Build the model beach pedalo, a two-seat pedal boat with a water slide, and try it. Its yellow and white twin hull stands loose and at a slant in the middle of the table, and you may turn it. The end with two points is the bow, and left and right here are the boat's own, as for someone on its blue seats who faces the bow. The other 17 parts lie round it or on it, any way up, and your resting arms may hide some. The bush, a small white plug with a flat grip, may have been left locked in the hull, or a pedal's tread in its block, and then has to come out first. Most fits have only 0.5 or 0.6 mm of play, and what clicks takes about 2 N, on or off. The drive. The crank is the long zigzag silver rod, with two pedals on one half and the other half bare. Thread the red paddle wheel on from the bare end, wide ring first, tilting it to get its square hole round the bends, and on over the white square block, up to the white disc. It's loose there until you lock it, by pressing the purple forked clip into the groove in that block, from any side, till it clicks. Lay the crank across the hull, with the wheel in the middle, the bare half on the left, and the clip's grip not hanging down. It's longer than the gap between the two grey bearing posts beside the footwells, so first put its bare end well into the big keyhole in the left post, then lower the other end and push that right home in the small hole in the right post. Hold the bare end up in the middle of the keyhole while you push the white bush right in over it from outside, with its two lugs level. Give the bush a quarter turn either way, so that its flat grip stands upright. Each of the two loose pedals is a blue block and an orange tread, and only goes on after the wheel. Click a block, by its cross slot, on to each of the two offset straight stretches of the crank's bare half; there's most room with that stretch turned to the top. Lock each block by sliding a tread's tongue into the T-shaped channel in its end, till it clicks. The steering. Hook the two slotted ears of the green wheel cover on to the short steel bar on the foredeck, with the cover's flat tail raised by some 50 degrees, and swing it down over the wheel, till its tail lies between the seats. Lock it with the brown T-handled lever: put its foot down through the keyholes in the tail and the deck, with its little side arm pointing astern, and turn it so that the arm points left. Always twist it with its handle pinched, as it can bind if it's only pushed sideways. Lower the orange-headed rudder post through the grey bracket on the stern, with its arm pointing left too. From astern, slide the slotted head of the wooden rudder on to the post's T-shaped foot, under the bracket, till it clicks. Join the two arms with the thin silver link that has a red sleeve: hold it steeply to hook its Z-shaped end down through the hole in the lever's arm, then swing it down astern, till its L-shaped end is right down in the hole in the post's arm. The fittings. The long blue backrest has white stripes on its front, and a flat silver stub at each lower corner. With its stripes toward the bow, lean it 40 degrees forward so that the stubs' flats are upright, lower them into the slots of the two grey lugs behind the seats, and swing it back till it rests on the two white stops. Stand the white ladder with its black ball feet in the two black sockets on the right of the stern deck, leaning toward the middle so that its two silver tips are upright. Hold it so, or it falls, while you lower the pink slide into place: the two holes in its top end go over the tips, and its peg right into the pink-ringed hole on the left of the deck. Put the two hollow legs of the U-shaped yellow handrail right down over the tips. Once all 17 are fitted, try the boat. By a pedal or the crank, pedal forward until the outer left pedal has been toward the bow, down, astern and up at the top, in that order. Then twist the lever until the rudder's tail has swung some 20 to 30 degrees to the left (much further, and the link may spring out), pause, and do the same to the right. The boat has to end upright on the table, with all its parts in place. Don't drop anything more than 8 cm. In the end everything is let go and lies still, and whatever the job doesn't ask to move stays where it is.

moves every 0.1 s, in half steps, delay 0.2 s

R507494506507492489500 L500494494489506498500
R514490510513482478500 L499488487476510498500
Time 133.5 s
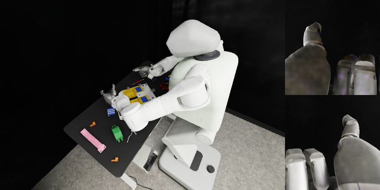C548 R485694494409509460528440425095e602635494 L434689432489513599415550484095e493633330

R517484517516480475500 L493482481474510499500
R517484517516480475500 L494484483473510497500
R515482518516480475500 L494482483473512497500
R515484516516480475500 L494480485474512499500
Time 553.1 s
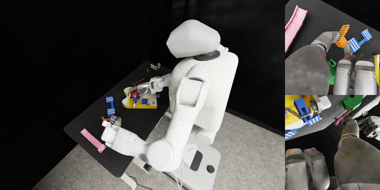C548 R488706424449570451575509435092e607666467 L438696362422518559561535571019e524636285

R502498499488512507500e519514476 L494486524491512510490
R502498499491508504500e515514477 L496490517494508507490
R504500499489508504500 L496490517492508507490
R503498501485512506500 L493490522489510511490e479486506
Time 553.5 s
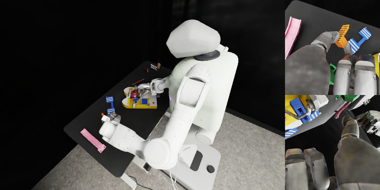C548 R489706424443565449570506429092e610669463 L437693367425517564564543564019e521634287

R504498499485512506500 L493486526490512512490e475484507
R504498499488510507500 L491484521492510512490
R504500499485512506500 L491488523489510511490
R504498499483514506500 L492490524486512514490
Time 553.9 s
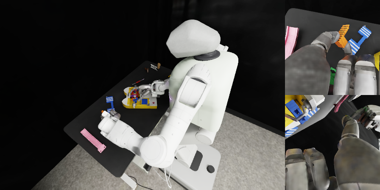C548 R489705423436557448564502423092e612670459 L435691371429516568565553555019e517633288

R504498499481514507500 L491488527485514516490
R502500499489510504500 L495494515490508508490e483488506
R504498499489512504500 L493494515491508510490e481486507
R504496500482516509500 L486490520483512517490
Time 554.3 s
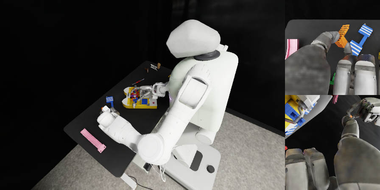C548 R490705423429548448557495418092e615672455 L434690376433517573564563544019e514633291

R504498499481514507500 L487490522484510515490
R502500499491506504500 L487494522484510515490
Re506504487 L485496523480514520490
Re507504489 L489494517486510514490e479486512
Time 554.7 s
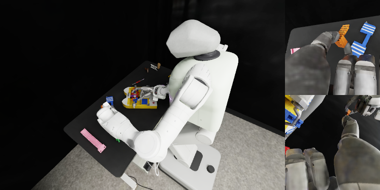C548 R490705422423540449551489415092e616674451 L431689380437519576559575530019e511632293

L487496518484510515490e479484512
L479494517479512523490
L486496514486508514490
L486498514484508515490
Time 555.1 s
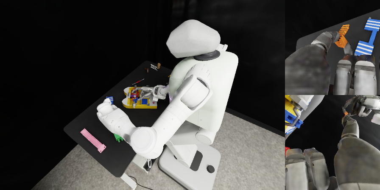C548 R490705423423539449551489414092e617674450 L428688383441521578550586514019e507631297

L480500516478512521490
L479498519478514526490e478488521
L479498517478514526490e478484521
L473494514476514526490
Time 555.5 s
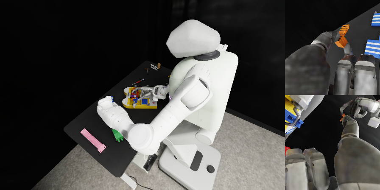C548 R490705423423539450551489414092e617674450 L425689386445525579538593497019e504631301

L477496517476514526490
L480496516478514526490
L482496515478516526490
L483494517478518526490
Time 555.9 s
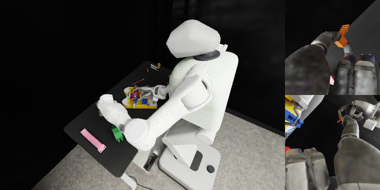C548 R490705423423539450550489414092e617674450 L421688389447528580520596479019e500629305

Re505502490 L484492519479518525490
Re504502488 L489492521481518524490
L491492523481520524490e483480517
L497492525479522523490e483478517
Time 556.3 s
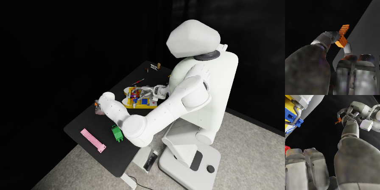C548 R490705423423539450550489414092e617674449 L417687393453532582495592461019e497627309

L497486527479524523490
L506492528484524519490
L509492529486522518490
L508496521490516512490
